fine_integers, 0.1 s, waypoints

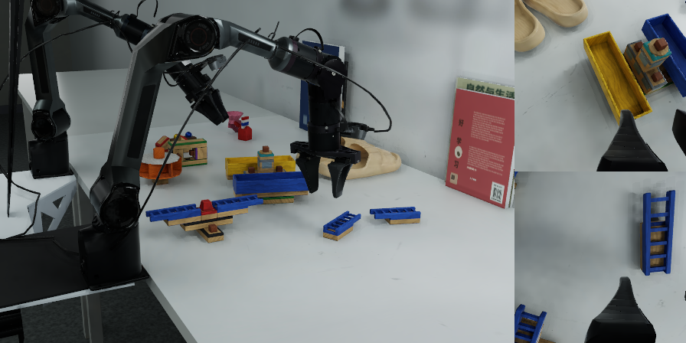R 390 -315 91, 8 -2 -100, 38 -93 5, 48. L 340 51 157, 48 -47 -74, -65 -76 5, 38. Camera -200 -1169 451, 44 84 -30, 89 -46 1
39049,-31465,9079,30461,5990,1136,4790,33988,5129,15682,25274,-9048,9430,3818

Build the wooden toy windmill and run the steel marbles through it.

41145,-32952,8319,30327,6952,953,4870,33994,5031,15693,25248,-9067,9485,3805
